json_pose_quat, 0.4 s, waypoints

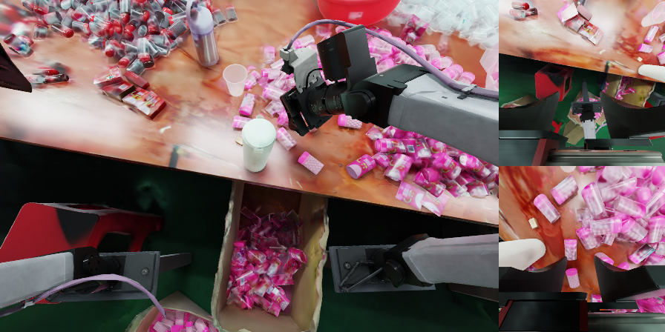R 346 -138 92, 48 35 -81, 62 -78 3, 58. L 276 356 310, 48 -2 -88, -3 -100 1, 87. Camera 52 1 558, 34 -2 -94, -3 -100 1
{"right": {"position": [0.346, -0.138, 0.092], "rotation": [0.088, -0.895, -0.320, -0.298], "gripper": 0.058}, "left": {"position": [0.276, 0.356, 0.310], "rotation": [0.009, 0.969, -0.011, 0.246], "gripper": 0.087}}

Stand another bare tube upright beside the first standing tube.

{"right": {"position": [0.337, -0.117, 0.070], "rotation": [0.053, -0.929, -0.324, -0.171]}, "left": {"position": [0.277, 0.356, 0.311]}}
